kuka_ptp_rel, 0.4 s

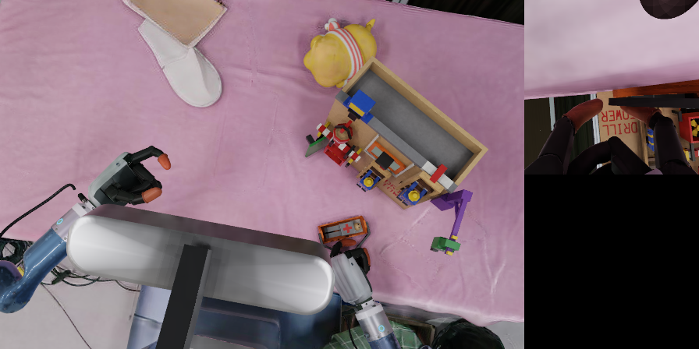R joints 12 -106 -8 -51 -106 83 -71, 311 -241 17, 81 -39 -45, 47 88 9, 18, tips 28 106 111, 23 121 137, 4 69 73, -14 77 67, -32 79 67. L joints -23 -68 -6 -109 93 63 -88, 334 159 311, 9 -91 42, 95 -4 -30, 37, tips -17 91 121, -3 124 150, 7 71 81, 25 77 72, 45 80 77. Camera 228 -36 1111, 18 4 -98, 20 -98 0

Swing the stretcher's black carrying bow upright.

R: PTP_REL {A1 0.48, A2 0.41, A3 -0.11, A4 -0.07, A5 0.10, A6 -0.43, A7 0.04}
R: GRIP(0.0)
R: SET_thumb({thumb_x -0.1, thumb_y 3.2, thumb_z -6.8})
R: SET_index({index_x 0.0, index_y -7.0, index_z -2.6})
L: GRIP(40.5)
